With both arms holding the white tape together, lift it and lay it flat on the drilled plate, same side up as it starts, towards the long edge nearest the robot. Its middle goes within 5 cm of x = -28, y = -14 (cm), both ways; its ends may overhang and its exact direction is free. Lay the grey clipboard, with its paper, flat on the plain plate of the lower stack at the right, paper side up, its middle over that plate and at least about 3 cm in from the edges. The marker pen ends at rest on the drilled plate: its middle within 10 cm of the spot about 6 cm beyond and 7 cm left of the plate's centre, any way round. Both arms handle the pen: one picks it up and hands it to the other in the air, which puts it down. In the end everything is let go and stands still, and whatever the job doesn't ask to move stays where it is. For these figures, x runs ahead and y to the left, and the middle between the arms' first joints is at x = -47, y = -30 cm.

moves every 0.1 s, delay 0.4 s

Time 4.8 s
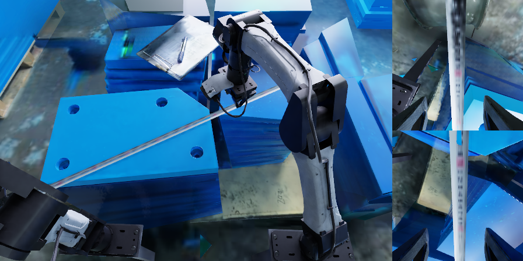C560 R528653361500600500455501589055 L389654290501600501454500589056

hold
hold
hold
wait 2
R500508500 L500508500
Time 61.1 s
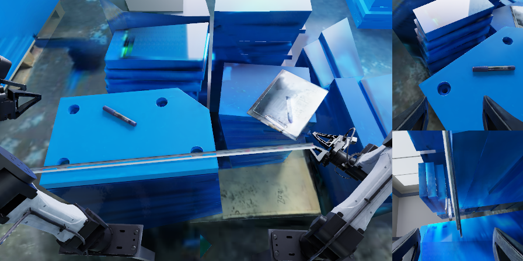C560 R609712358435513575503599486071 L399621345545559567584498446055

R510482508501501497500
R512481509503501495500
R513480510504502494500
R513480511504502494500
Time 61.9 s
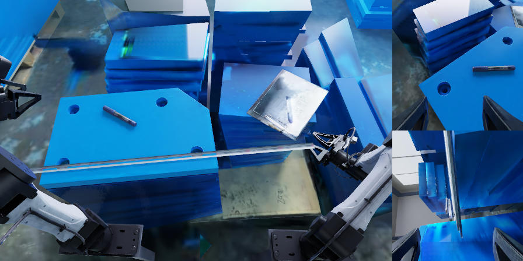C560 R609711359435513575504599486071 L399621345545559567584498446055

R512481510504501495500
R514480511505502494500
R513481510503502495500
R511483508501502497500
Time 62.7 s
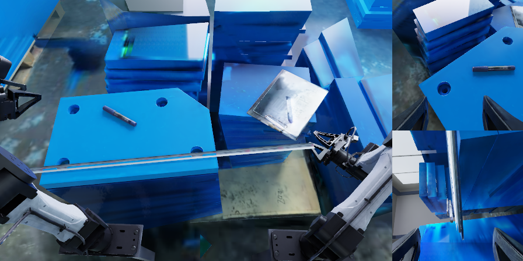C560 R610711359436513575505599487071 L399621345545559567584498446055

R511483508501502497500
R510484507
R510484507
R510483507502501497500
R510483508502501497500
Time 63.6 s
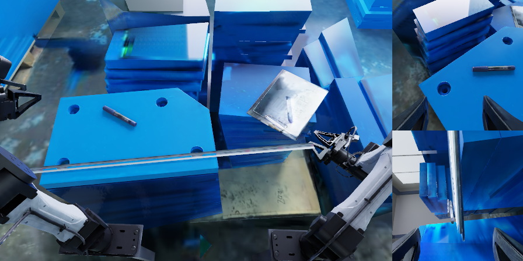C560 R610711359436513576506599488071 L399621345545559567584498446055

done
